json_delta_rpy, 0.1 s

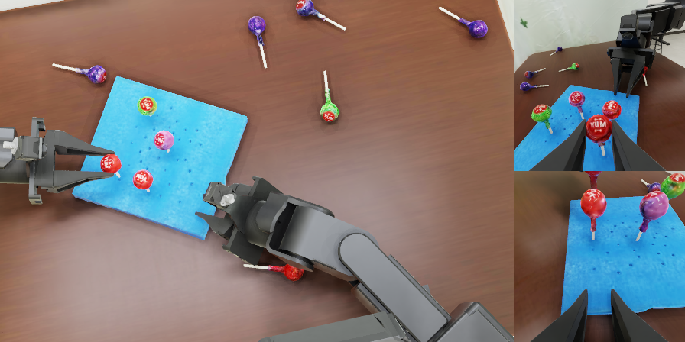R 317 63 30, 49 67 -56, 81 -58 1, 23. L 388 179 96, -19 -95 -22, -97 22 -9, 24. Camera 107 43 1055, 23 -5 -97, -22 -98 0

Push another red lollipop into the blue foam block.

{"right": {"grip": 0.24}, "left": {"position": {"x": 0.4, "y": -0.3, "z": -1.0}, "grip": 0.00}}
